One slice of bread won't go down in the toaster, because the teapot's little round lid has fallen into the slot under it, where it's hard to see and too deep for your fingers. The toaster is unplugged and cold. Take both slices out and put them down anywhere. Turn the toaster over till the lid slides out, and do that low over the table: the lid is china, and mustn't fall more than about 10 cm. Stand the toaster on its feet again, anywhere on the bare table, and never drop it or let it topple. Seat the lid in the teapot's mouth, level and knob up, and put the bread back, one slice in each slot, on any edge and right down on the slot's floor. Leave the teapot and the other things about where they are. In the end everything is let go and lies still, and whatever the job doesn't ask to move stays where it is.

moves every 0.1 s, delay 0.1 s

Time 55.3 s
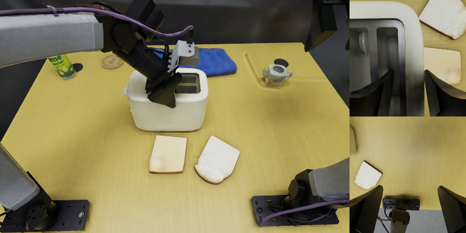C555 R585564345495589545600502506087 L503602339570571495496496400047

L506494513509500496500
L506494512509500496500
L506494512509500496500
L506494513509500497500
L506494513509500497500
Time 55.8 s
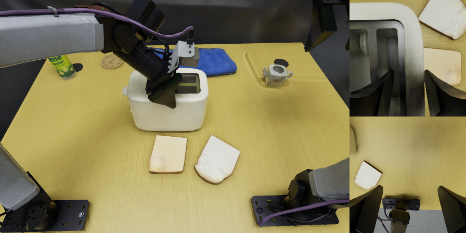C555 R585564345495589545600502506087 L503602339570571494495497400047

L505494513509500497500
L505494513509500497500
L505494513509500497500
L506494513509500497500
L505494513509500497500
L505494512509500497500
L505494512509500497500
L505494512508500497500
L505494512508500497500
L505494512509500497500
L505494512508500497500
L505494512508500497500
L505494513509500497500
L505494512508500497500
L505494512508500497500
L505494512508500497500
L505494512508500497500
L505494512508500497500
L504496508507499496500
L503498504506498495500
L501499501505498494500
L498500498503497495500
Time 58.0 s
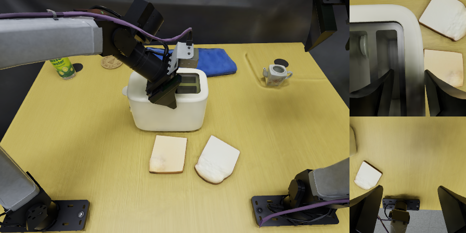C555 R585564345495589545600502506087 L504603339572569496495499400047

L497502497501497496500
L496504495498497497500
L495506495496497498500
L494508494495497498500
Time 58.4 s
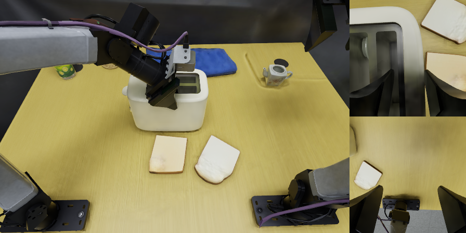C555 R585564345495589545600502506087 L504603339576565499495504400046

L493510493494496498500
L492513493493496499500
L492513493492496501500
L492512493492496502500
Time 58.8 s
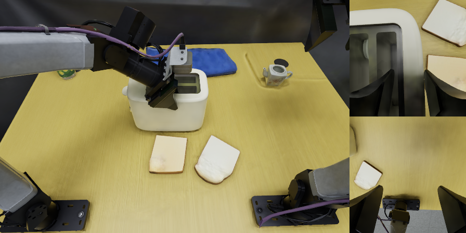C555 R585564345495589545600502506087 L505603339579561500495506400046

L491513493492496503500
L491513493492497504500
L491513493492497504500
L491513493492497504500
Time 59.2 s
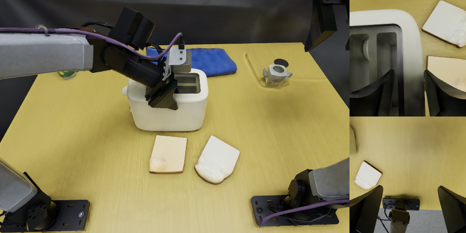C555 R585564345495589545600502506087 L505603339580560500495506400046

L491513493492497504500
L491513493492497504500
L491513493492497504500
L491513493492497504500
L491513493492497504500
L491512493493497504500
L492512494493497505500
L492512494493497505500
